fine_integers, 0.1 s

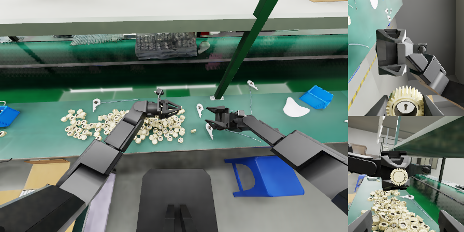R 480 -137 199, 13 93 33, 97 -20 16, 59. L 493 2 221, 2 -100 -2, -17 -2 98, 30. Base. Camera 218 24 641, 50 0 -87, 0 -100 0
47950,-13661,19881,-9839,-10082,-16081,5929,49291,246,22137,15833,-1263,1484,3009,0,0,0

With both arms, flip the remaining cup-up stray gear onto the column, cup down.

47385,-11928,20021,-9722,-10026,-15980,6046,49154,189,22419,15419,-1232,1438,2300,0,0,0
